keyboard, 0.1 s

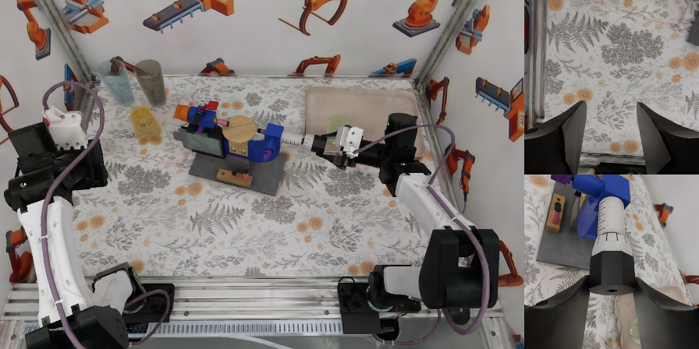R 169 748 506, -90 22 38, 24 -48 84, 43. L -373 720 406, -7 71 70, 99 0 10, 51. Camera 954, 2 87 49, 100 -2 0

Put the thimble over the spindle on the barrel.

R> a1 x43
